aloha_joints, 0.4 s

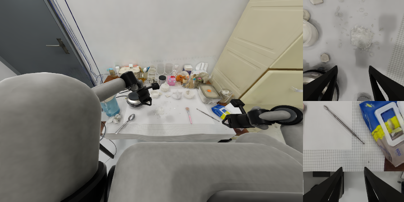R joints 37 49 62 -144 91 90 19, 333 -375 90, 43 0 -90, 1 -100 0, 39. L joints -36 48 -43 -123 10 59 -51, 486 78 99, 11 -40 -91, -96 -27 0, 58. Torso joints 542. Base. Camera 61 59 542, 69 0 -72, 1 -100 0
[-0.628, 0.843, -0.752, -2.140, 0.169, 1.035, -0.897, 0.65, 0.646, 0.856, 1.083, -2.508, 1.594, 1.563, 0.340, 0.44, 0.542, 0.000, 0.000, 0.000]

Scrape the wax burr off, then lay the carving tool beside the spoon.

[-0.627, 0.843, -0.752, -2.140, 0.169, 1.035, -0.896, 0.66, 0.646, 0.856, 1.083, -2.508, 1.594, 1.563, 0.340, 0.43, 0.542, 0.019, 0.002, 0.000]
